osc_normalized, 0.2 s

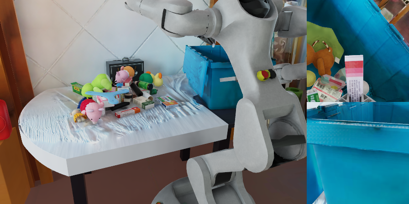R 290 -256 218, 94 0 -34, 0 -100 -1, 119. L 480 -251 391, 9 -76 -65, -72 -50 49, 10. Camera -747 648 611, 85 -36 -38, -39 -92 1

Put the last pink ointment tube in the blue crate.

[0.000, 0.000, 0.000, 0.000, 0.000, 0.000, -0.98, -0.025, -0.104, 0.004, -0.021, -0.008, -0.007, 0.93]
